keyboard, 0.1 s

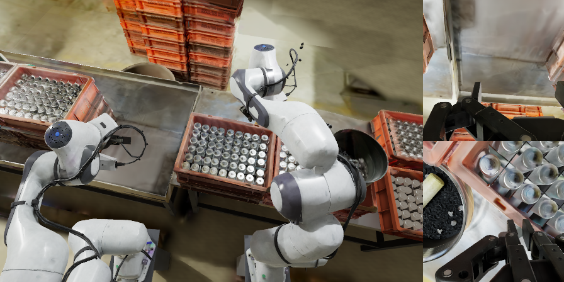R 194 856 600, 4 99 -15, -88 -3 -47, 13. L -365 804 452, 4 89 46, -100 1 7, 88. Camera 1192, 1 87 49, 100 -1 0

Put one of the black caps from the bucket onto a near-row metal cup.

R> a11 f1 s6 k1 e2 x13
